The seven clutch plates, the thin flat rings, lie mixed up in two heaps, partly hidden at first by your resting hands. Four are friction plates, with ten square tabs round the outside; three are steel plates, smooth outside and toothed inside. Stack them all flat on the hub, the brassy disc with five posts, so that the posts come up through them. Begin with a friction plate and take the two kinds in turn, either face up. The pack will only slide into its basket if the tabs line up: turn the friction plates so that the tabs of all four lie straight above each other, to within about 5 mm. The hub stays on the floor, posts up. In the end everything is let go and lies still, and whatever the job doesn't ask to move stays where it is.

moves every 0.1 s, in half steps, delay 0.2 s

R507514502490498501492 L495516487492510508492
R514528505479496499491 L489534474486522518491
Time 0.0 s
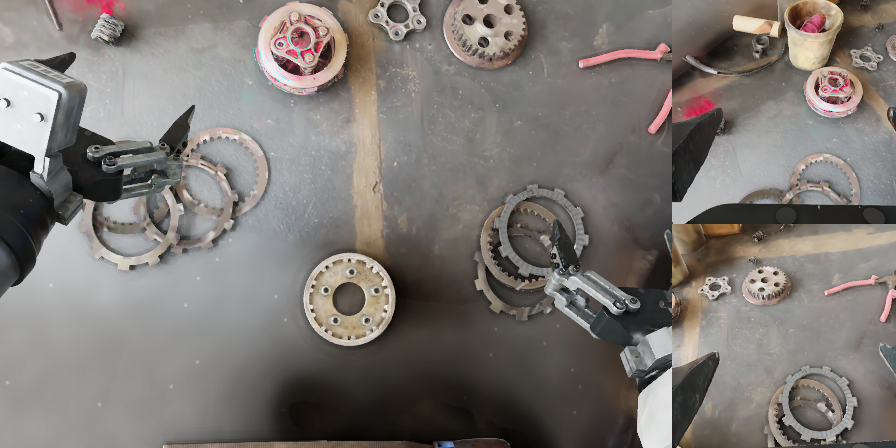C581 R569627269507561579600498492101e572565121 L473619294535556575592492462101e412567156

R521530509477494498485 L485536473485526522485
R521530509477494498489e557508551 L486538471483526523490
R521532509475494498485e639470571 L486540471483526523485e424476559
R521532509475494498490 L486540471483526523489e426474565
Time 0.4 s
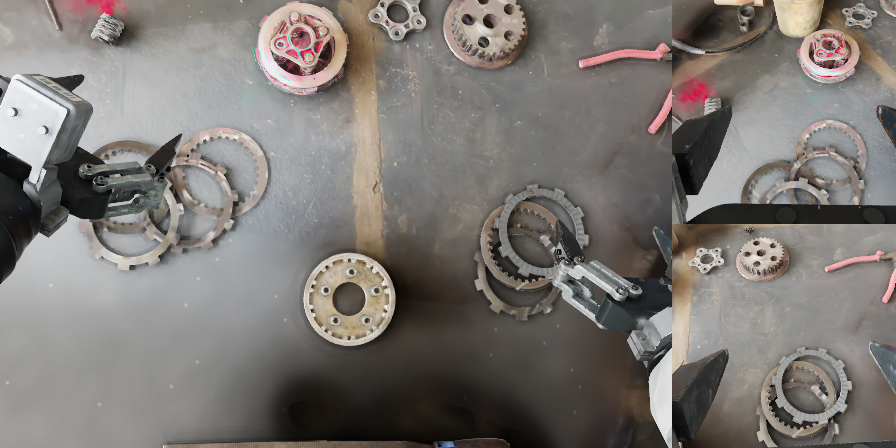C581 R571633269505572569600498496086e580564128 L471626289538568563586499449086e402564163

R527534507474492494485 L484540469483526523485
R518536506474492496490e622438603 L488540468483526521490
R525534508476492496485 L480544470484528525485
R525534508476492496490 L485544467484528525489e434408658
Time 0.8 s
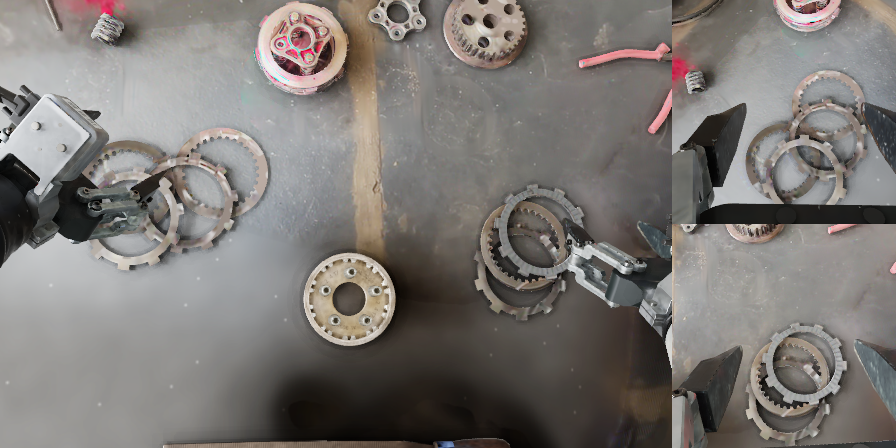C581 R574639270502584554600498500070e605555145 L468633283537580547575504434070e385554183

R524536506474494496485e568436608 L482542470484528525485e457412654
R529534509474494496489e558432613 L480540472484528525490
R532532510476494496485 L481540474483528523485
R531532508476494494490 L479540475484528525489
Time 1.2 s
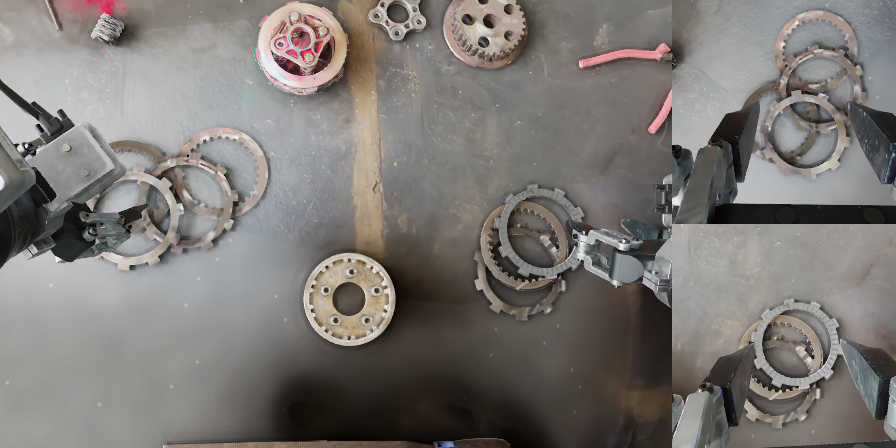C581 R578647270500593536600498505051e620542169 L465643275530591528559506419051e374535216

R529534507474494496485e520432617 L477540475484526525485
R530532511474494496489e511428623 L475540476486528524490
R532528512478494495485 L478536479487526522485
R529524509482494494490 L480530480489520520489e555460591
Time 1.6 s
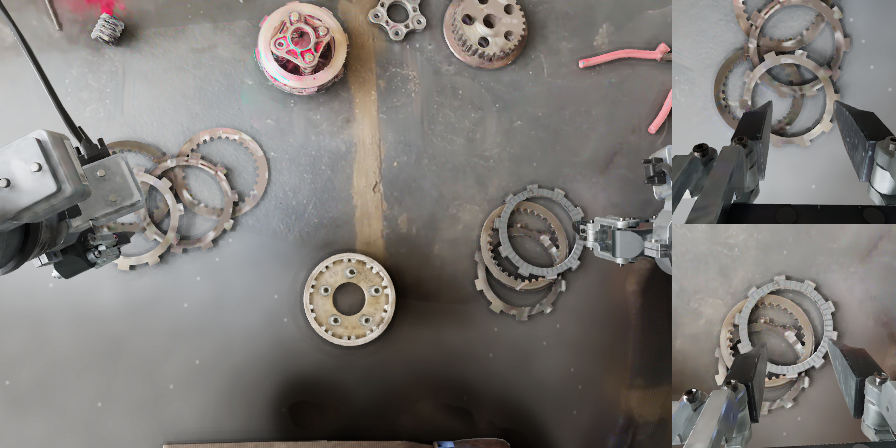C581 R581654270499598519600499510034e623531189 L462651268519597512542503409034e380525238

R524522504484496496494e485458578 L484524488490516517493e553468575
R518512506491498498500e490464556 L487514499496510509500
R517508508493498498500 L489512497496508507500
R513510503491498498500 L491514490494508508500e529486532
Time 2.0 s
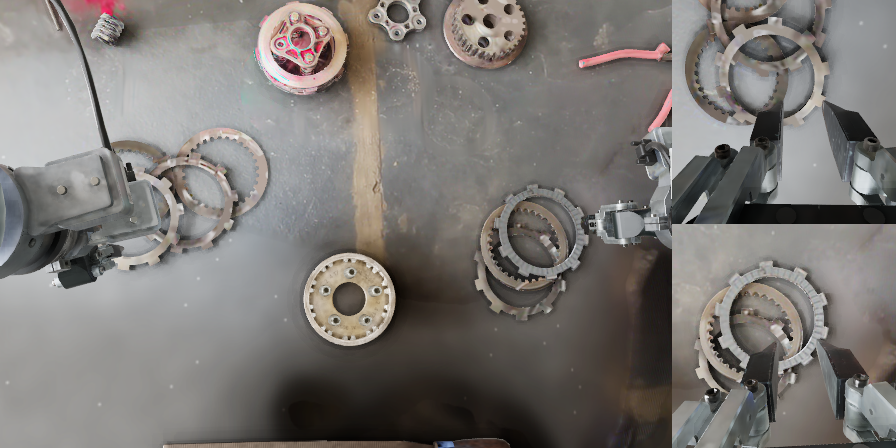C581 R584657271500599510599499512027e622524203 L460655266511599505533502406026e388519251

R505512505492498500500 L496512493494510508500e537484538
R512510505493498498500 L493512496496508507500
R513510503493500498500 L492512494496508507500
R509508502493498498500 L491512490496508507500e535486532
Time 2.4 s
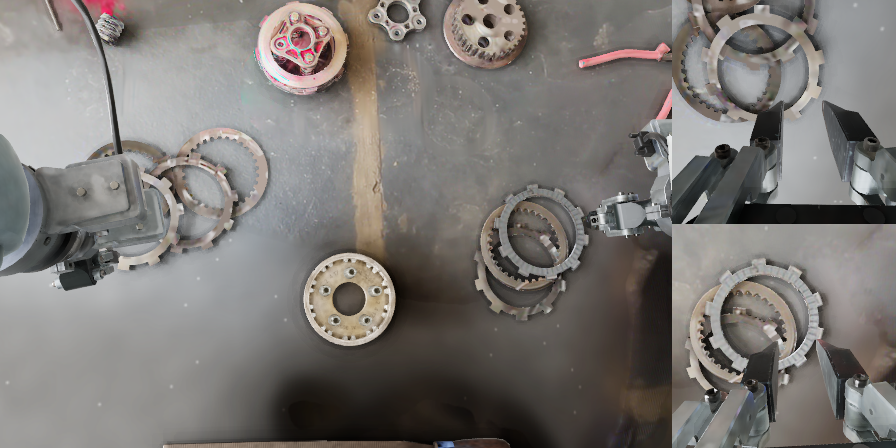C581 R585659271500600504599499514027e619521210 L459657264506600501528499404026e393517257

R509506504e483478538 L495508495497506505500e538480534
R505502503e490484525 L495504503
R507500502 L495502503
hold
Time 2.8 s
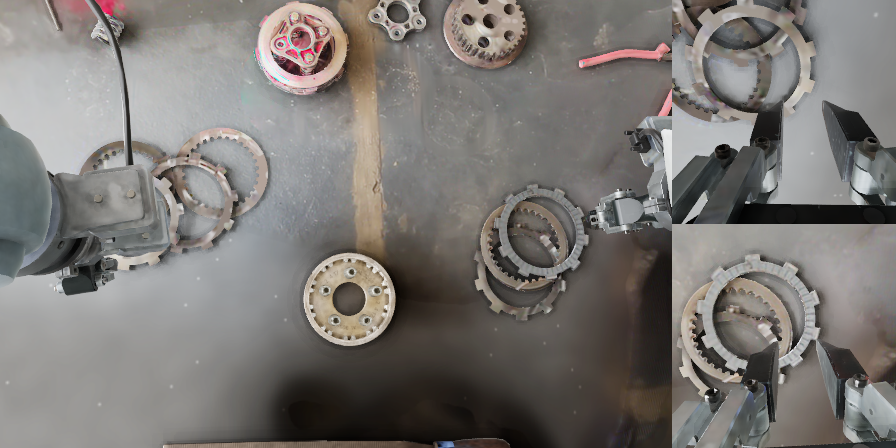C581 R586661271501600501599499515027e617518215 L458659263503600498524498403026e398515261

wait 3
L502506499
L504512499
L503516497e530496519
L503516497e536490526
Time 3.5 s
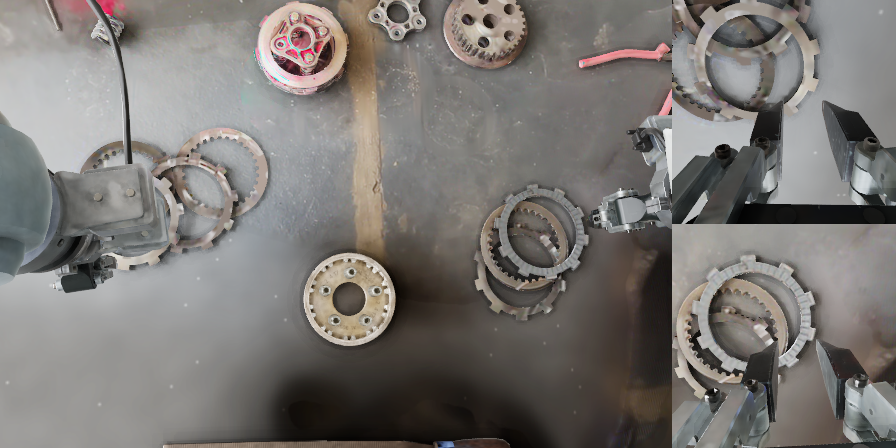C581 R587661271501600501599499515027e617517216 L458660262503600498524497403026e401515263

L501514502
L498514501
L502514499e532496519
L503516497e539492523
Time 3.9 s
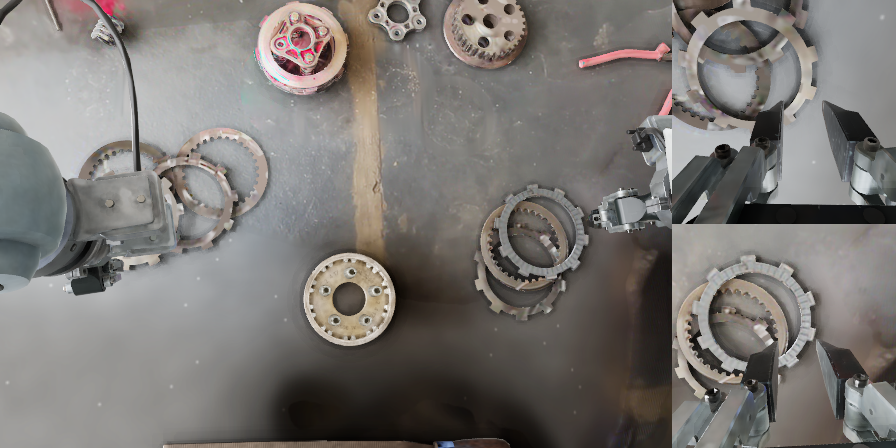C581 R587661271501600501599499515027e617517216 L459663262503600498524498403026e405515266

L501512502
L498512501
L501514498500498500500e531498515
L503516497e538496517
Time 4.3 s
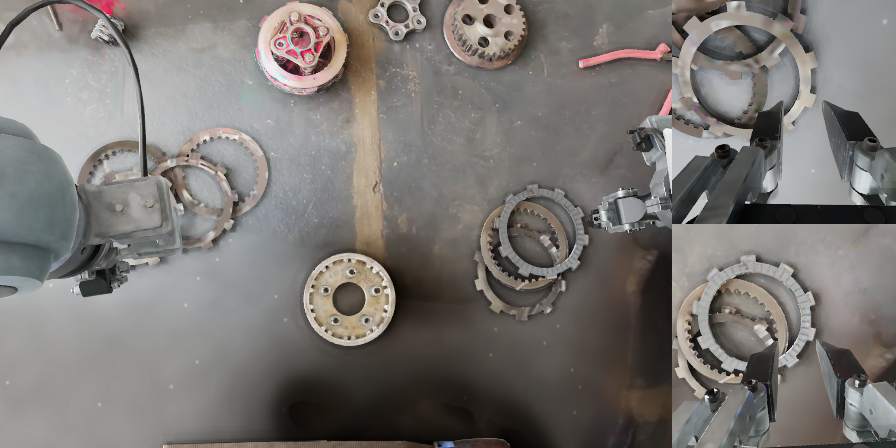C581 R587661271501600501599499515027e617517216 L460665262503600498524498403026e410514268

L501514502
L499516502
L501516498
L503516495e530504511
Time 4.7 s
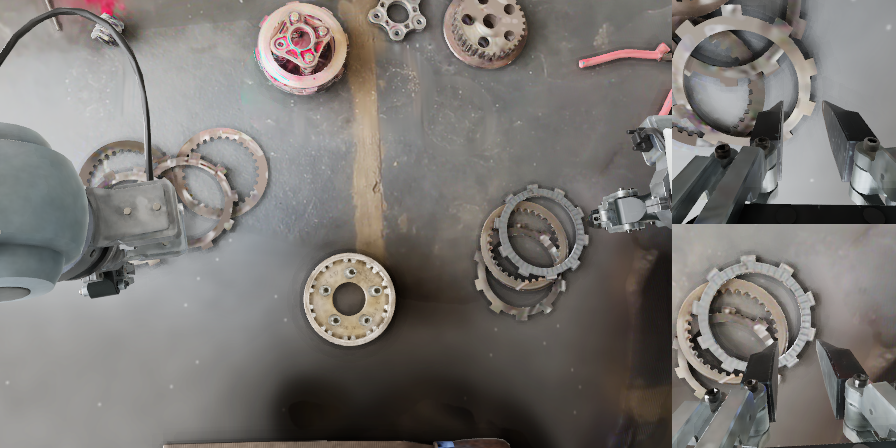C581 R587661271501600501599499515027e617517216 L460668262503600498525498403026e416515271

L505514497e534502512
L502512501
L497514503
L499516498
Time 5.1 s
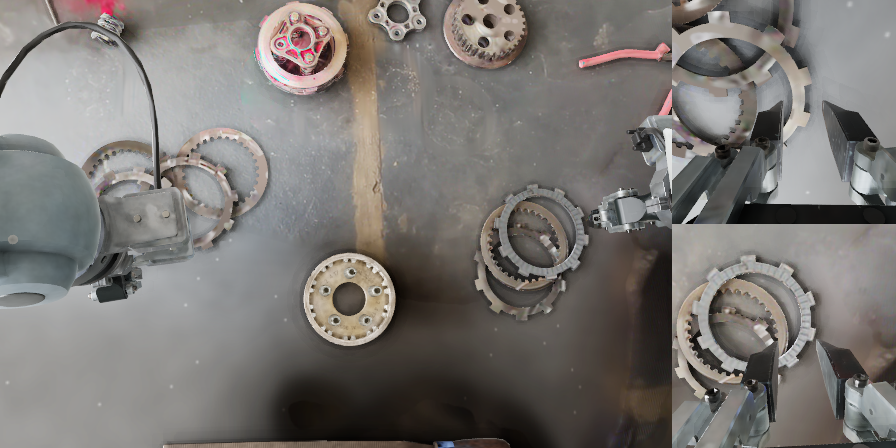C581 R587661271501600501599499515027e617517216 L461671261503600498525498403026e419516271

L499516496
L499516498e522506505
L500516500e524506506
L498512501
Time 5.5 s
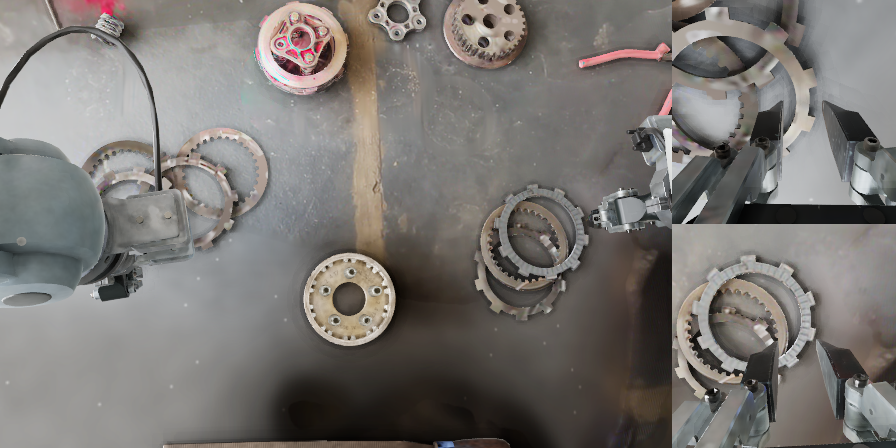C581 R587661271501600501599499515027e617517216 L461674261503600498525498403026e421517271

L498508501
L499506496
L499506496
L499506496
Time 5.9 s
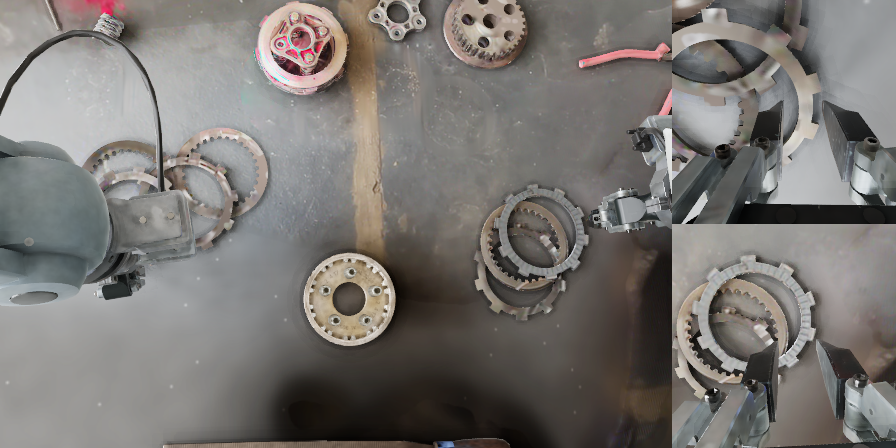C581 R587661271501600501599499515027e617517216 L461675262503600499525498403026e424518272

L501506496
L501506498e516500504
L500500500
hold
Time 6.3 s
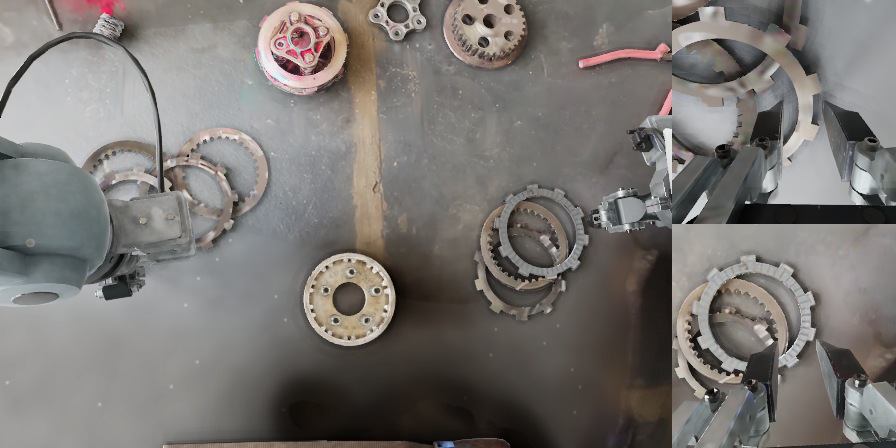C581 R587661271501600501599499515027e617517216 L461676262503600499525498403025e424518272

L500498500
hold
hold
hold
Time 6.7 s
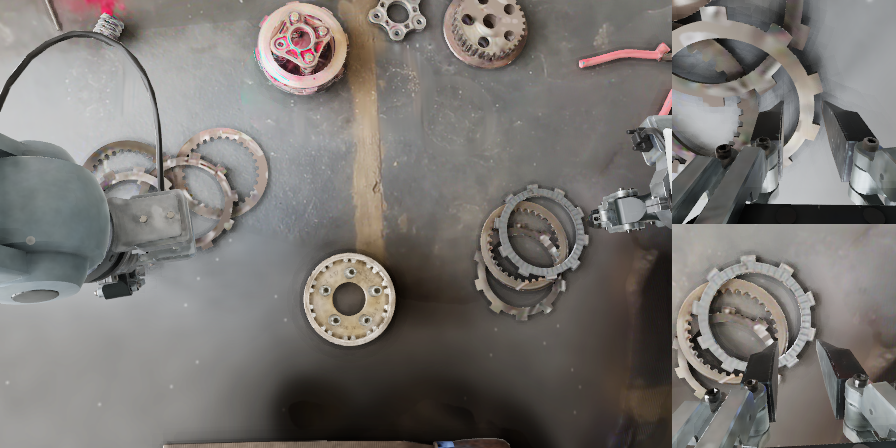C581 R587661271501600501599499515027e617517216 L461676262503600499525498403025e425518273

hold
R502504499 L500500494500498500475
R502508499 L500502494500498500475
R504510499e486488524 L500502494500498500484
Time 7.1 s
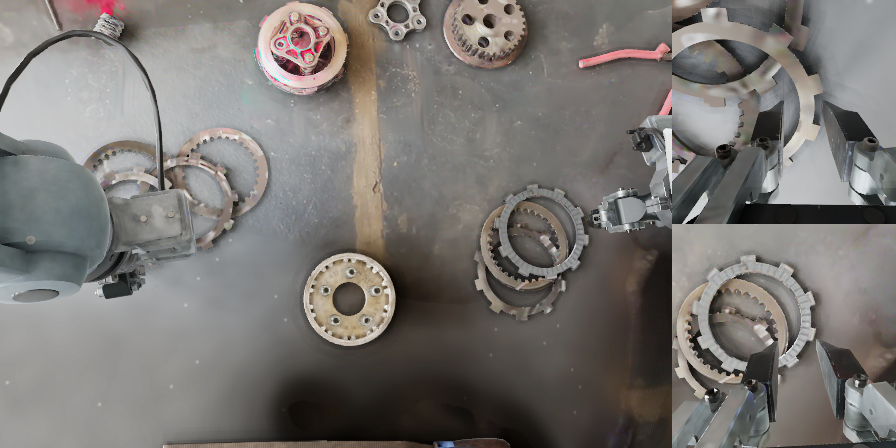C581 R587661271501600501599499514027e616517217 L461676262503600499525498403016e425518273

R503512497e483482531 L501502496498500501492
R509510502 L501484496498500501492
R511510501 L501466496500500500492
R506510498 L525456493500490500492
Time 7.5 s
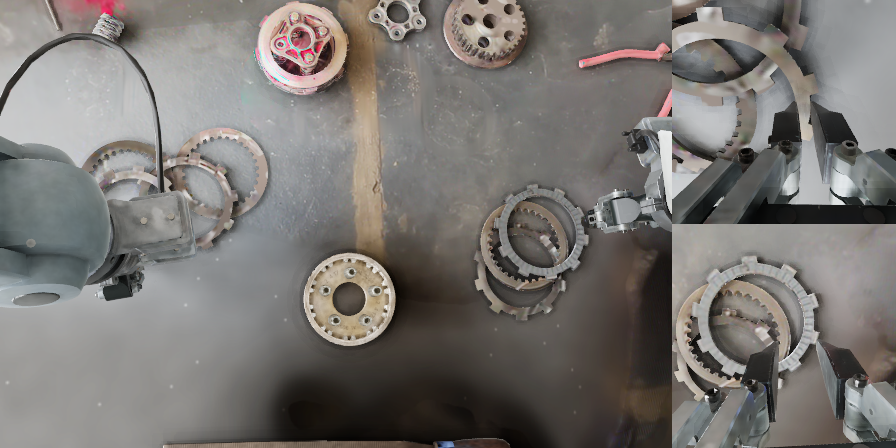C581 R587663272501600501599499515027e614515220 L461675261503600498525497403009e425517273

R503510497e482486527 L548458487498482501492
R501510498e478480533 L571458486498480499492
R508502500 L549470491498486501492e523488508
R510504499 L549470491500486500492e525486510
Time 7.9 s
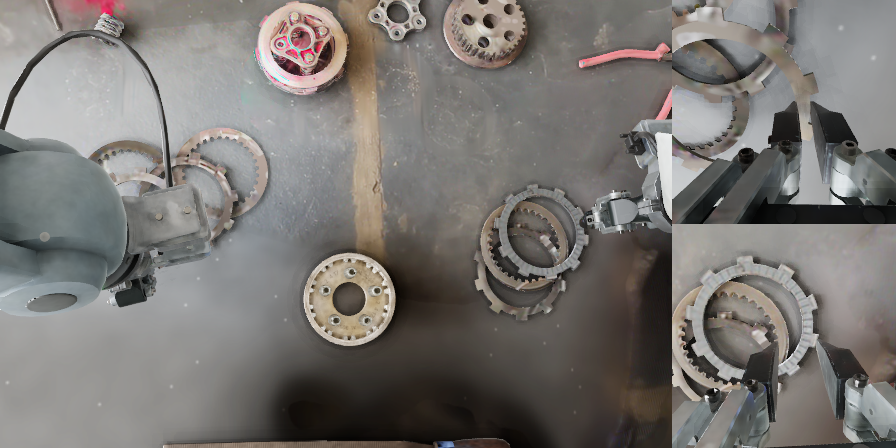C581 R587665272501600501599499515027e612514223 L470666259502600497537497407009e425513274

R504506499 L553466490500482500492
R502508499498500501500e481490523 L566460485498480499492
R501506496e478486526 L549472491498486499492
R508504500 L553490490499482498492e534504505
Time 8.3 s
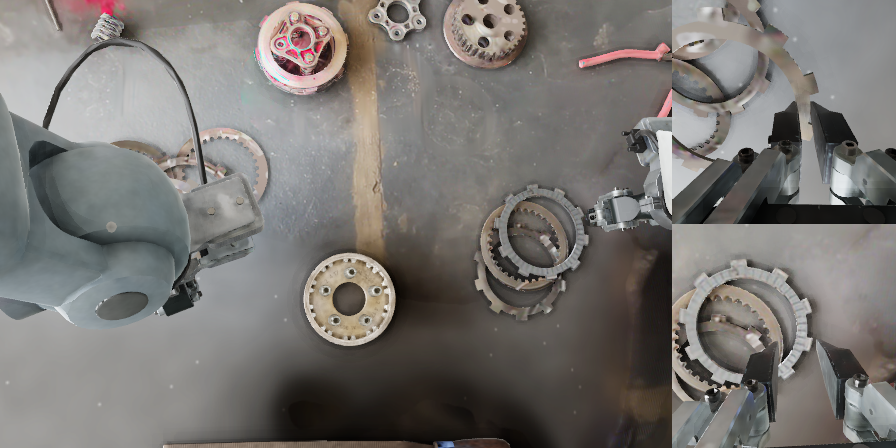C581 R587666271500600501599500514027e610513226 L480660257503600497548496413009e430513275

R511506501 L560506486498474501492e547520504
R502508499 L555508490498480501492
R501508498e484494517 L554510494500478500492
R501510498e480494520 L564510492500474500492
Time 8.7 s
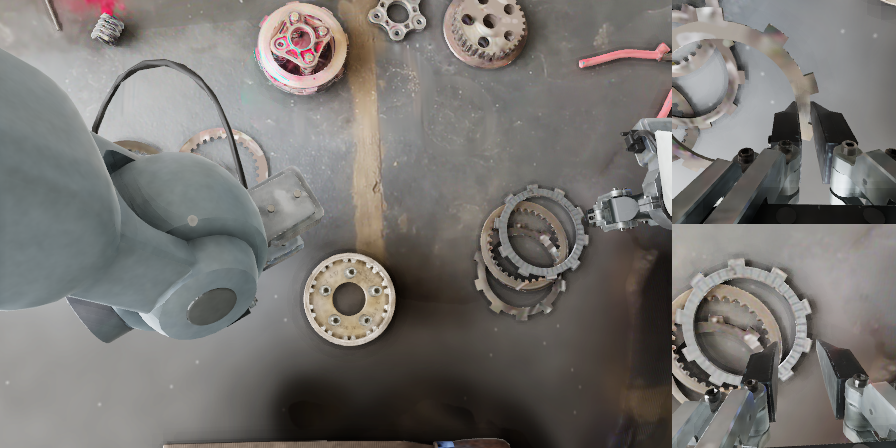C581 R588666272501600501599499514027e607512229 L489660254503600496560495420009e435515275

R508506498 L561508488498480501492
R508506500 L558508491498478501492
R504508499 L564512492498472501492
R502508499e485498514 L557510489499478498492e512548484
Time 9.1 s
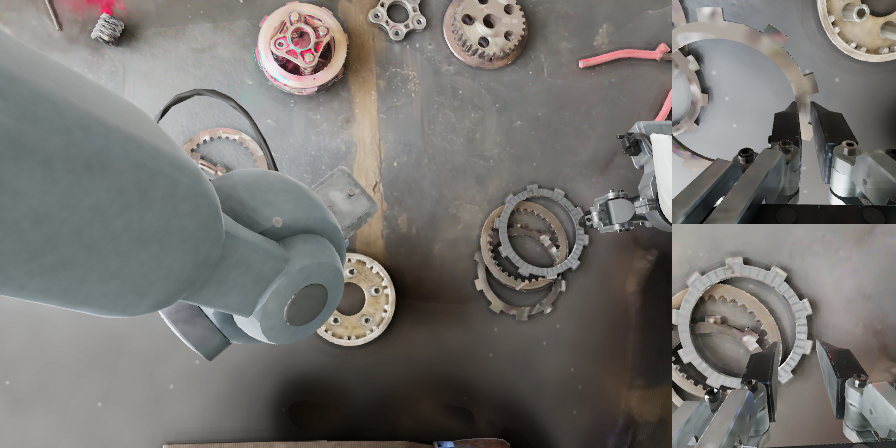C581 R589668272501600501599499514027e604512231 L502662252503600495574495433009e441522274

R501510498e482496517 L557508489500478500492e507554480
R506508498 L562510486498470501492
R508506500 L561508488498476499492
R504506499 L556510492498478501492
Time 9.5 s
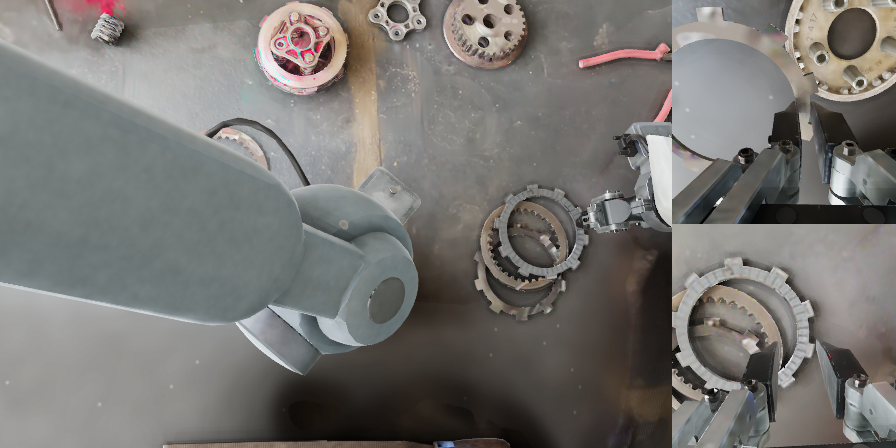C581 R589669272501600501599499515027e603512233 L513663249503600495584494446009e444529271

R501508498 L554510492498476501492e516552473
R501510496e487500512 L557508489498478499492e513556470
R501506496e485498512 L531506492498486501492
R503504497 L526504495500488500492
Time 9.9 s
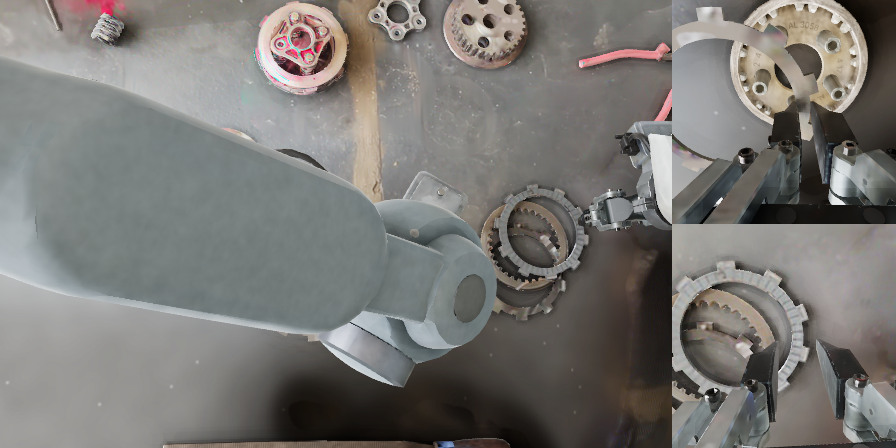C581 R589671272500600501599500514027e602512233 L523665247504600494591494459009e449537267

R504502501 L528504495500488500492
R502504499 L527504493498490501492e507532478
R501504498 L524504496498490501492e500534477
R501504496e488498509 L519504493498490501492
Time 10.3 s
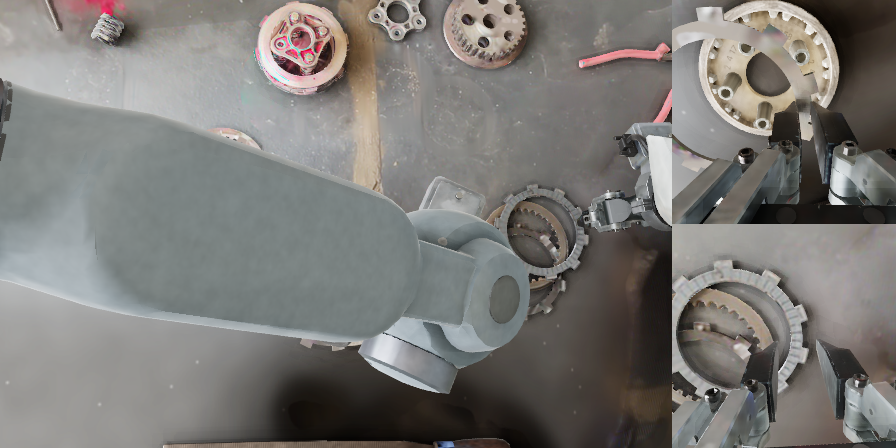C581 R589671273501600501599499514027e600512235 L528665247504600495594494465009e451542264

R499504496e485496512 L515504496500492500492
L517502495500494500492
R502502499 L514502496498494501492
L514502498498494501492e497524482
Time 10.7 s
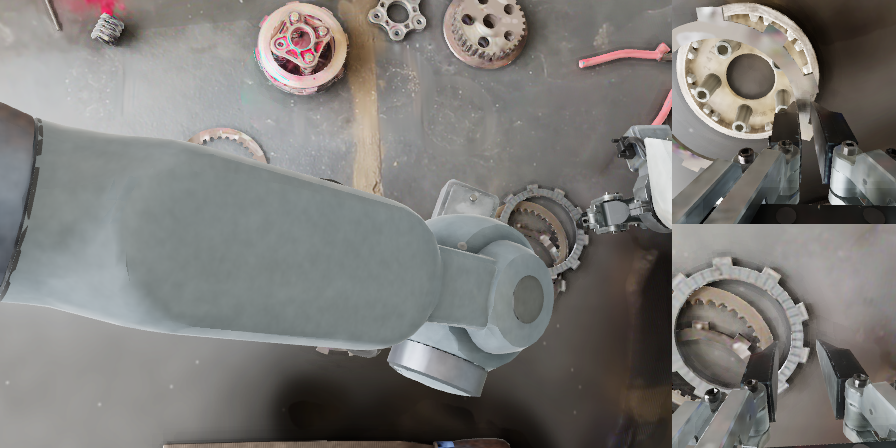C581 R589671272501600501599499515027e599512236 L532666245505600494595494471009e452546261

L508502500e494522483
L503502495
hold
hold
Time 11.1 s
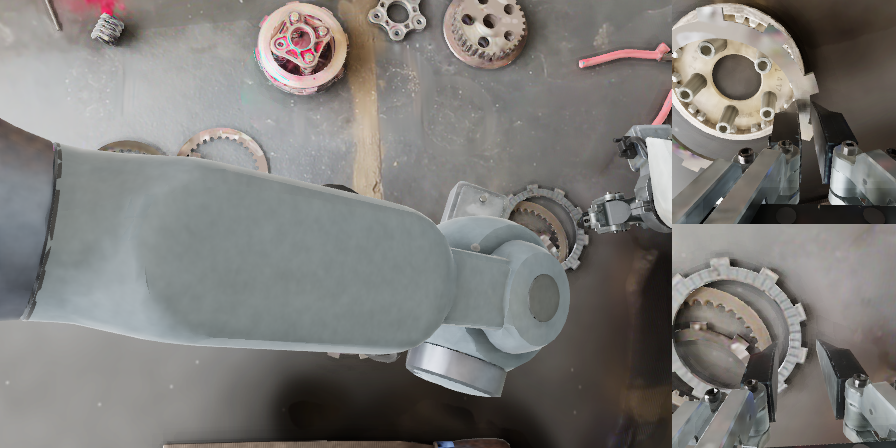C581 R590672272501600501599499514027e599512236 L534666245505600494596494473009e452548259

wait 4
L503502503
L506504509500496500492
L511506510502494501492
R500506500 L509510504
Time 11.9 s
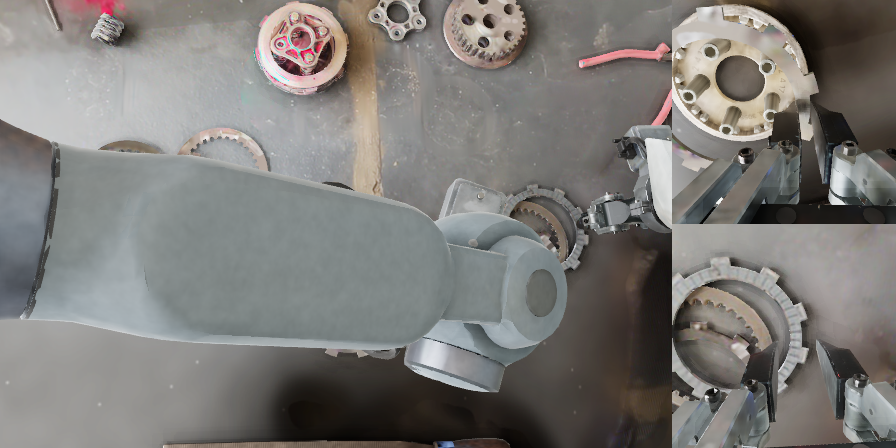C581 R590672272501600501599499515027e598512236 L533667246504600494596494474009e452549259

R500512500500498500500 L506512498e500520484
R500516500e486512508 L502516501e493524481
R502516499e486512508 L501516498
R504514499 L500516500
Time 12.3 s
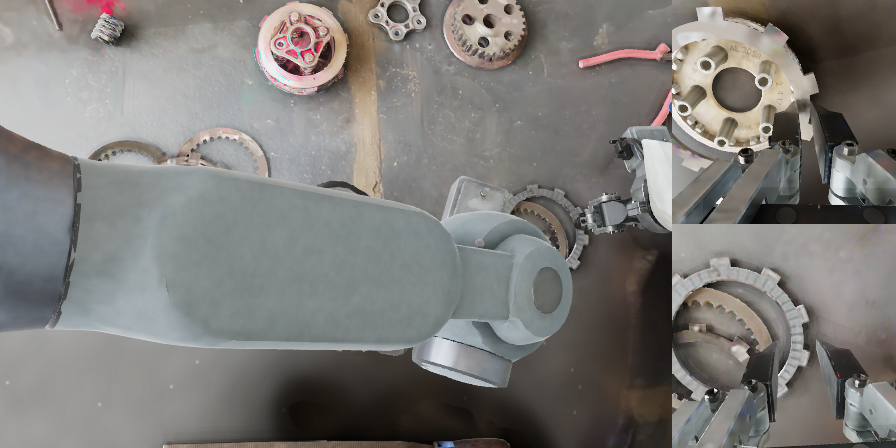C581 R589674272500600501599500515027e597514236 L534670247504600495597495475009e454551257

R504514499 L504514499
R500516500 L505514497
R500510500 L503510497e496514486
R500506500 L501504498e493514487
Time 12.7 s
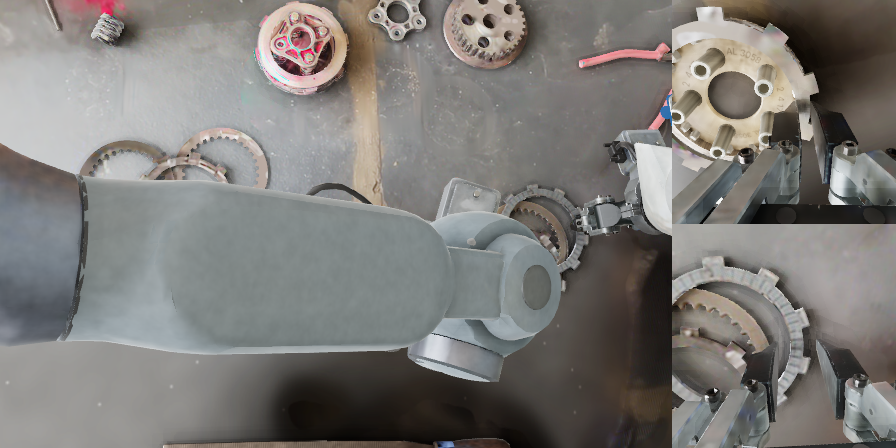C581 R590676272501600501599499515027e596516237 L534672247504600495597495476009e453553255

R501504502 L503500495
R500504500
R498504499
R498504501
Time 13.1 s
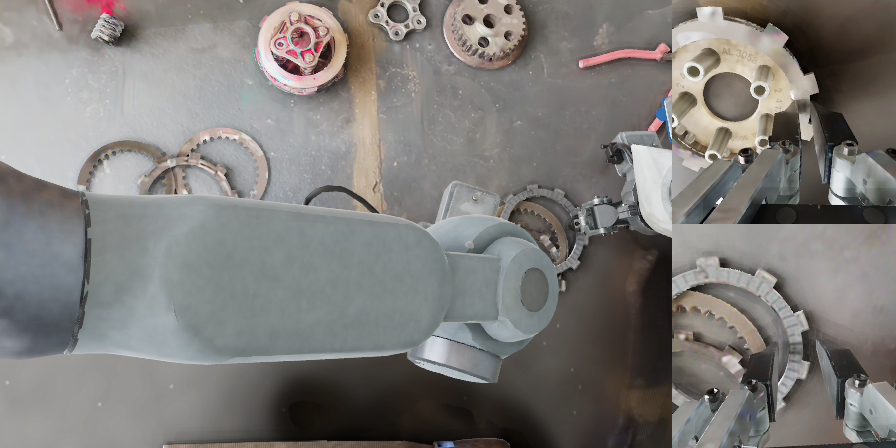C581 R590677272501600501599499515027e595517237 L535673247504600495597495476009e453555254

R498506501
R500504500 Le493510489
R498504501 Le491512490
R500500500 L500500500
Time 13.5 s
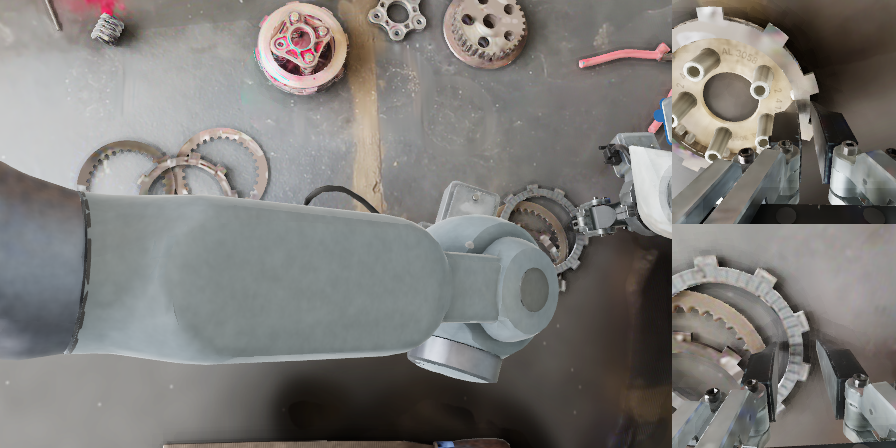C581 R590678272501600500599499515026e595518237 L535673247504600495597495475009e453555253

L500500500
hold
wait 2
R498500501500500500475 L500500500500500500517
R498502499500500500475 L500500500500500500517
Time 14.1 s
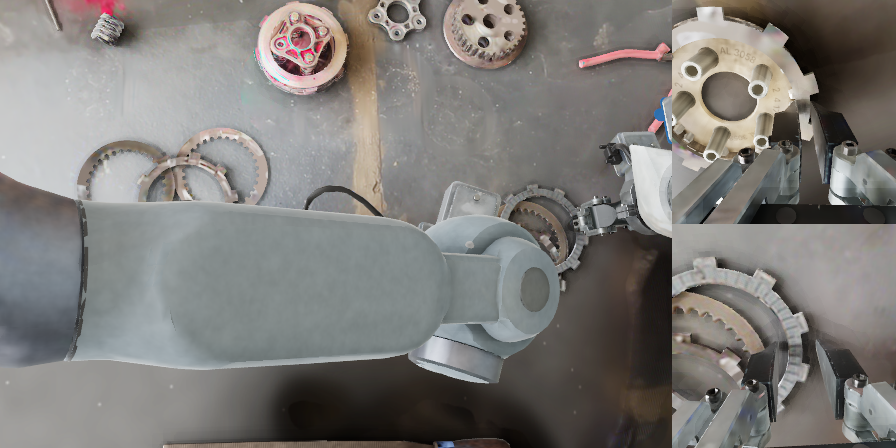C581 R590678272501600500599499515026e595518237 L535673247504600494597495476009e453556252

R498502499500500500484 L501476502500500500514
R499502498500500500492 L498452501
R499488498500500500492 L484444519502490499500
R499474498500500500492 L467452531502482499500e441496505
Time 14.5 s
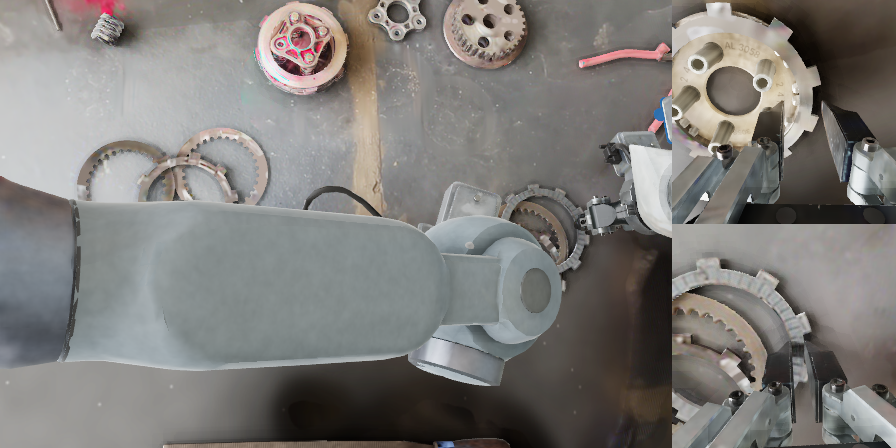C581 R590678272501600501599499515009e595517237 L534669247503600494597496476024e450556253

R501464502 L452458539502478499500e433496503
R503472503 L471470522501484498500
R512486515 L469490525502484499500
R522496529502500499492 L458504536502478499500
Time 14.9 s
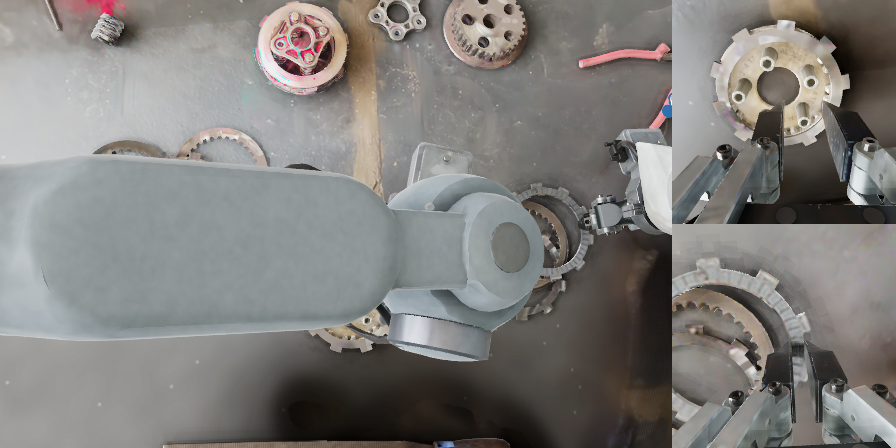C581 R589673272501600501599499516009e596514237 L526661253504600496599496488024e440554254

R527498540 L445512543501474502500
R527500540504500499492 L446512539501476502500
R527500540 L449512540502474499500
R529498538503500497492 L445512541502474501500
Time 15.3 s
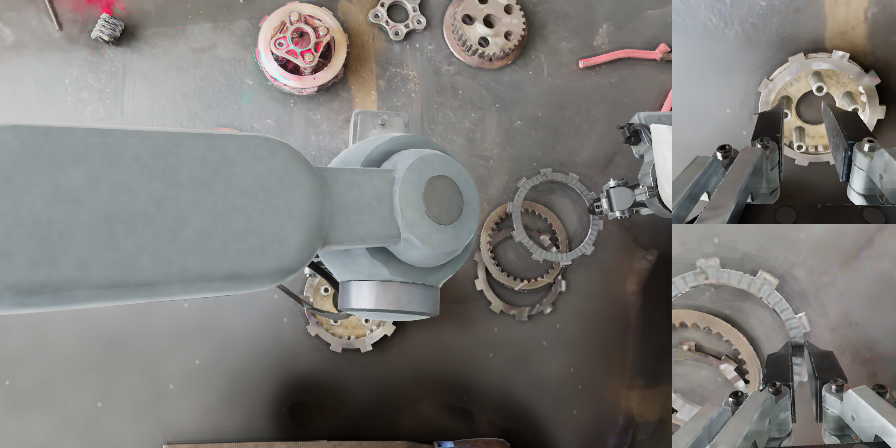C581 R592673278500600502599500516009e595515237 L517662260503600498600497504024e432553254

R527498540 L447512541502476501500
R525498541503500497492 L449512542502476499500
R527498540 L445514541502474501500
R527498540 L445512541502474501500
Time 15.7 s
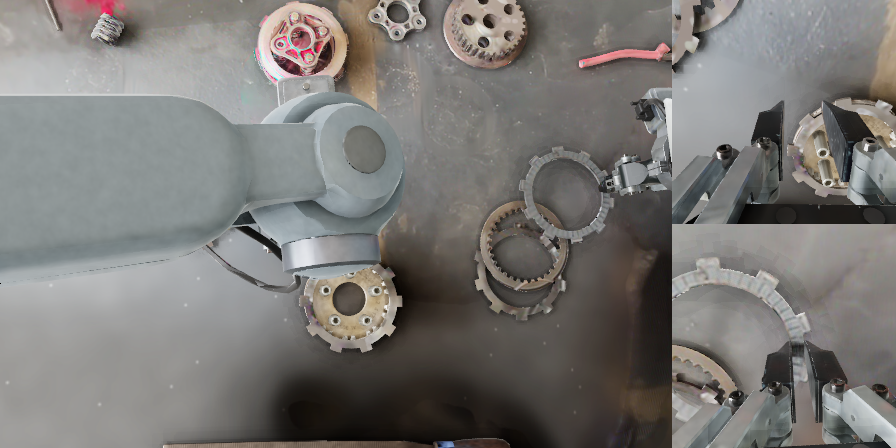C581 R597673285501600504599498515009e593519238 L506665269503600500598497521024e424552253

R527500540504500499492 L449512540502476501500
R527498539 L447512543502476501500
R521498524 L468508527500484500500e482506486
R511506512 L475506521500488500500e486508485
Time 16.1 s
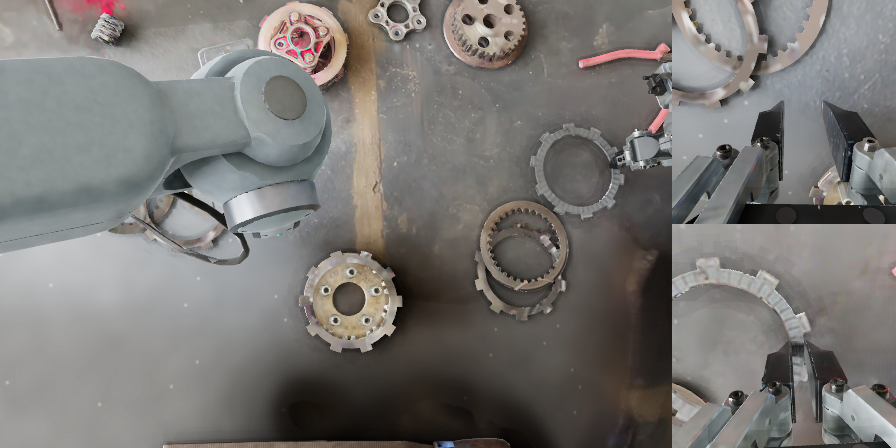C581 R601673292501600506599498515009e590523238 L495667277502600502593498537024e418551251

R505512505 L475506517500488500500
R502514501 L470508520502488501500
R503510503 L476506519502490501500
R505508503 L483504515500492500500
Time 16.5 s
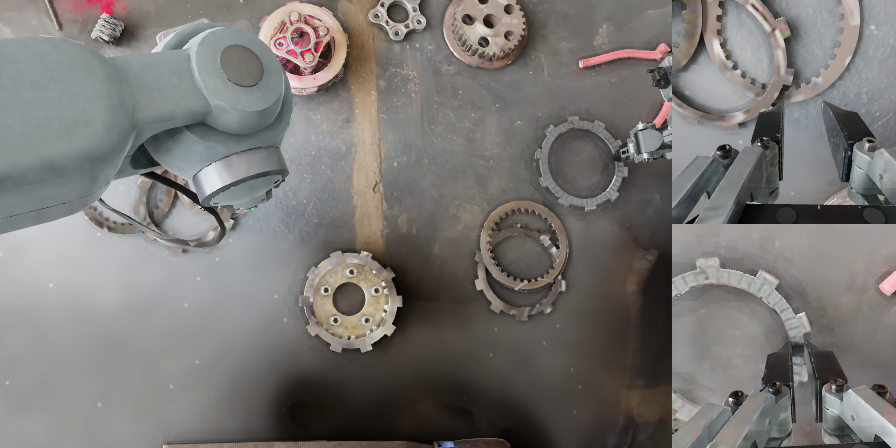C581 R602675293501600506599498515009e589527237 L490668281501600503589498545024e415552249

R504506501 L487504512500492500500
R502506501 L487504512500494500500
R501506502 L488504509500494500500
R502506501 L487502512500494500500
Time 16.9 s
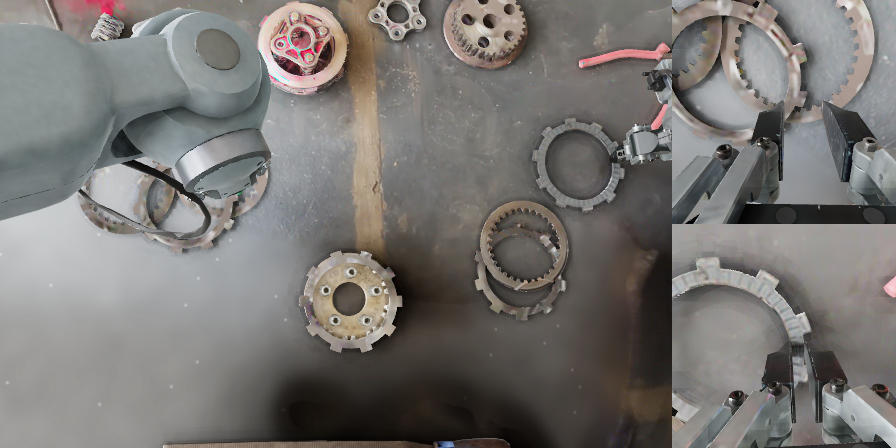C581 R602677294501600506599498515009e587530236 L487669283501600503587498549024e414552249

R502504501 L488502509
L493502506
hold
hold
